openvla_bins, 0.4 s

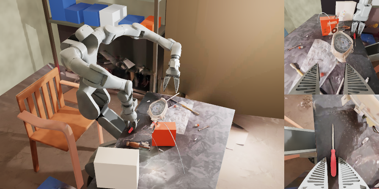R -71 223 1871, 8 70 71, 91 25 -35, 33. L 203 -29 2038, -17 96 -22, -97 -13 19, 79. Camera 1258, 0 -83 -56

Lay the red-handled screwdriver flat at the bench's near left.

130 128 128 128 129 127 72 127 129 128 129 127 128 170
